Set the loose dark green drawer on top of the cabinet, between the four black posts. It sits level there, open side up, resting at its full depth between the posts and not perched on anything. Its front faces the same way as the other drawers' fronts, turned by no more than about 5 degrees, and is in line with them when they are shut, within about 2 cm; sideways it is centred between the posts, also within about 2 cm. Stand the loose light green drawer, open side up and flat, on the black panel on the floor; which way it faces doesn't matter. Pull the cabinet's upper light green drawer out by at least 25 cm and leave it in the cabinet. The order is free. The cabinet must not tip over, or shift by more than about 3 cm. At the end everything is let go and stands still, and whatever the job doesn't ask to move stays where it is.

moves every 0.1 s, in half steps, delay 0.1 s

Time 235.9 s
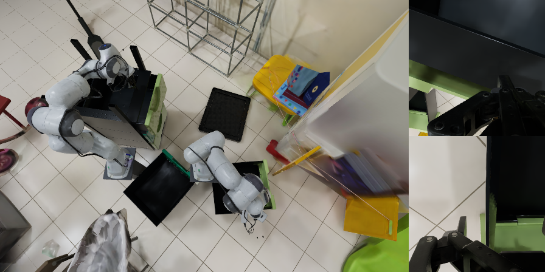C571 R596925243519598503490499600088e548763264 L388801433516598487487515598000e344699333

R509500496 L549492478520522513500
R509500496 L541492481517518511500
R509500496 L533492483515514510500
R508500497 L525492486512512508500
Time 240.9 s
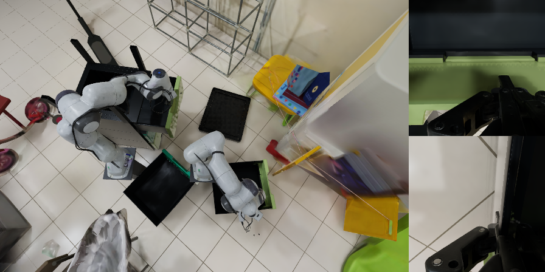C571 R597953243522598502490500599007e548790262 L443821421501600503514497599000e364702347

R541438499507496504493 L601516500494500504500
R554414496509496505494 L591516502494498504500
R551412493509498505495 L569516506495498502500
R558402487510494507495 L542496506495500502500
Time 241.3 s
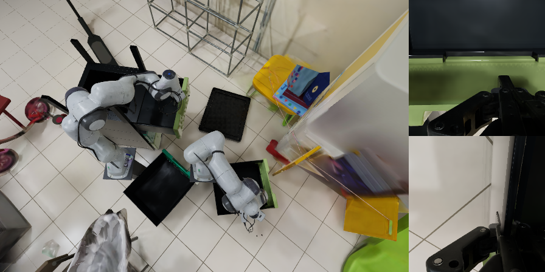C571 R603947243522597506486497599005e550786263 L455822419501600503514497599000e369704351

R562398485512492508495 L521476504495500502500
R566406482512486508495 L503446499495500502500
R571416485512482508495 L495422493
R558432492512482508495 L492420489
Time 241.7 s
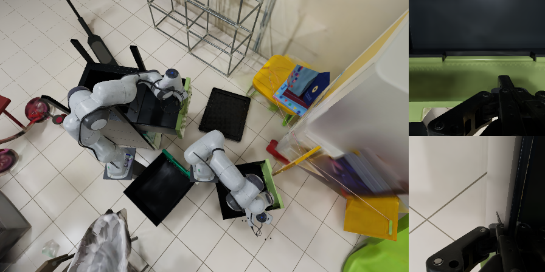C571 R613938239520597509478495597005e554780266 L457818420500600503514497599000e369704351

R550444499509476509495 L486412484
R545452505509472509495 L483414480493500501500
R537456508509476509495 L485430481493500501500
R530456520509468509495 L489440483491500500500
